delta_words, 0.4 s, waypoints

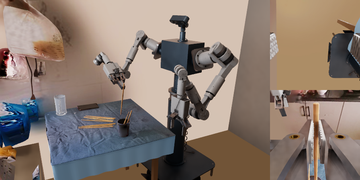R -75 444 1281, 44 43 -79, -88 2 -48, 6. L 230 628 1071, -1 100 1, -56 -1 83, 81. Camera 794, 0 34 94, 100 0 0

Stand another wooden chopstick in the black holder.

R left 3 down 55 near 2 tipaway 0 close 6
